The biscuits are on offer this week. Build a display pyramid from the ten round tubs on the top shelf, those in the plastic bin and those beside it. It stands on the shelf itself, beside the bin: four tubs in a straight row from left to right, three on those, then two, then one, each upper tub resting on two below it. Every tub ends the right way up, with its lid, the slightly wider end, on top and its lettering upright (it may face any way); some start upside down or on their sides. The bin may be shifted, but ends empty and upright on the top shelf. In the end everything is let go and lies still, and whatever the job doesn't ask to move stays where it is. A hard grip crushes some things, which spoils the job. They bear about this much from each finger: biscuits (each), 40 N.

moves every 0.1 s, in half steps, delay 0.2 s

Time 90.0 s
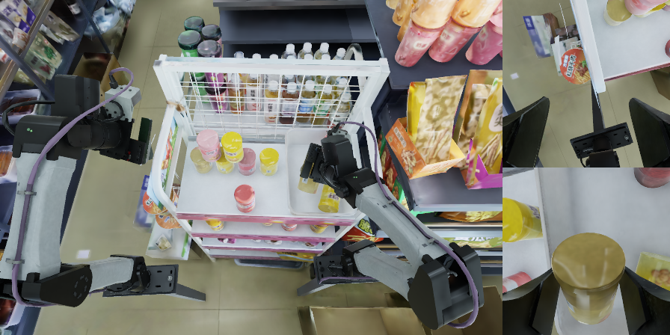C562 R540698351486571569596528491062 L421652340519582554595499468086

R472378585580490517490
R462372588581486519490
R453370586583484519490
R441372587583484519490
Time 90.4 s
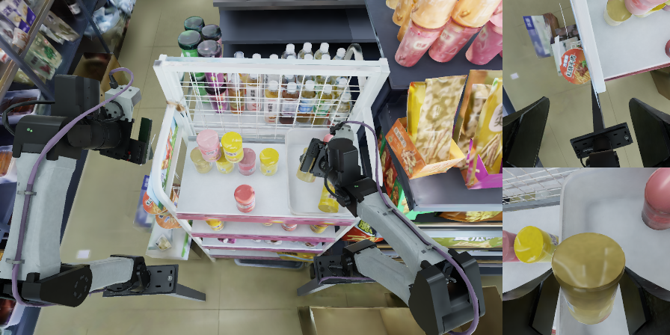C562 R539692359481552584595532502062 L421652340519582554595499468086

R432374583583482519490
R447380562570488518490
R440366548573484519490
R436356541575482519490
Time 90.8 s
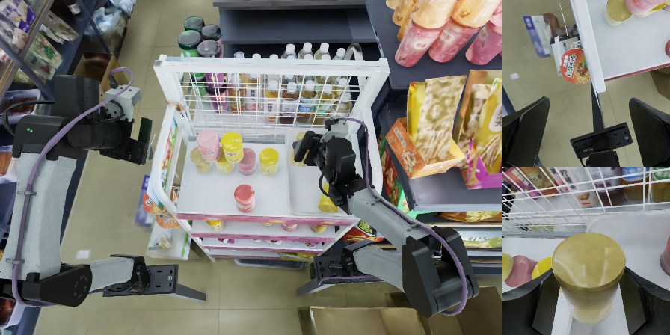C562 R533688370474531591593534515062 L421652340519582554595499468086

R428366532579476518490
R425376521578474516490
R423384505579470511490
R419392489579466509490
